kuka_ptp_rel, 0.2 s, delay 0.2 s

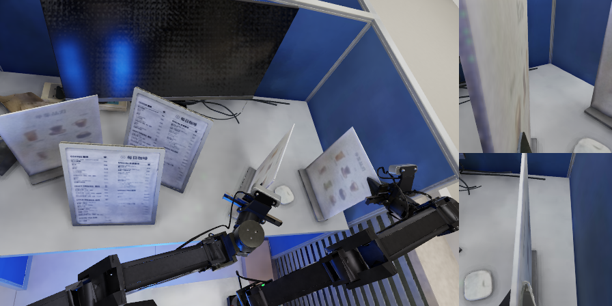R joints -75 113 115 -74 -60 -71, 258 -672 281, 86 6 -51, 8 -100 3, 3. L joints -77 158 138 21 -45 1, 282 -360 195, 84 -53 -3, -53 -85 2, 3. Camera 10 -7 878, 46 -33 -82, -15 -94 30

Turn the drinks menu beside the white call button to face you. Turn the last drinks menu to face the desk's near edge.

R: PTP_REL {A1 1.49, A2 -9.95, A3 -12.41, A4 15.45, A5 5.54, A6 15.38}
R: GRIP(0.0)
L: PTP_REL {A1 3.91, A2 -9.45, A3 -17.32, A4 7.83, A5 12.68, A6 0.10}
L: GRIP(0.0)
